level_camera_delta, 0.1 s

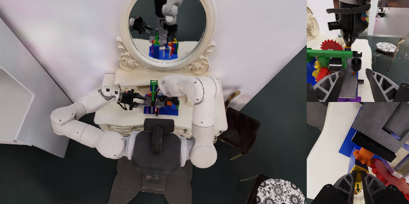R 151 1098 592, 22 97 12, -44 -1 90, 10. L -53 1060 560, 93 37 -4, -3 -2 -100, 37. Camera 1242, 1 88 47, 100 -1 0

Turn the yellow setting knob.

R502502498499519498493 L500500500500500500501
